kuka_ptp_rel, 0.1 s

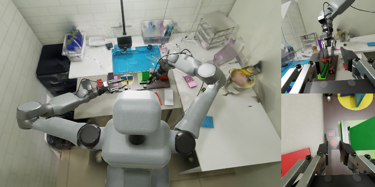R joints -129 -64 67 72 76 1 -58, 534 -62 74, -10 52 -85, 99 12 -4, 24. L joints 152 15 -84 -105 -75 -44 34, 438 116 195, 37 -93 6, -92 -37 -12, 37. Camera -187 -14 1140, 50 1 -87, 4 -100 1

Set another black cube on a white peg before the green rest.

R: PTP_REL {A1 -0.85, A2 -0.29, A3 -0.29, A4 -0.19, A5 -0.70, A6 0.75, A7 1.18}
R: GRIP(0.0)
L: GRIP(37.1)
